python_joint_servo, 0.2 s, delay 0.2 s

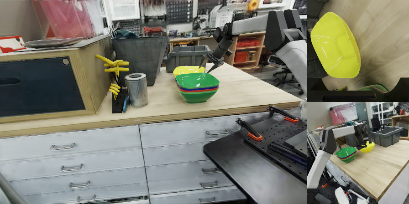R joints -10 141 133 -56 -16 62, 565 -9 118, 47 21 -86, -79 -32 -52, 53. Camera -105 582 387, 82 -32 -47, -40 -91 -8
arm.servo_j([-0.167, 2.455, 2.324, -0.972, -0.282, 1.085])
arm.gripper.move(0.053)

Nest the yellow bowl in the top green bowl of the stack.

arm.servo_j([-0.184, 2.473, 2.347, -0.937, -0.281, 1.117])
